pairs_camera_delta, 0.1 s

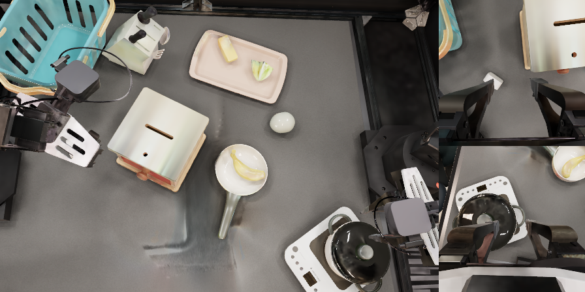R 270 139 643, -51 33 79, -24 -94 24, 37. L -246 -18 642, 7 3 100, 84 54 -8, 46. Camera 781, 10 -30 -95

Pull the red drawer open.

R: position x=-6 y=-28 z=-6 rotation rx=-0.3 ry=+3.8 rz=+1.2 grip=+1 | L: position x=+25 y=+19 z=+1 rotation rx=+2.5 ry=+0.6 rz=-2.0 grip=-1
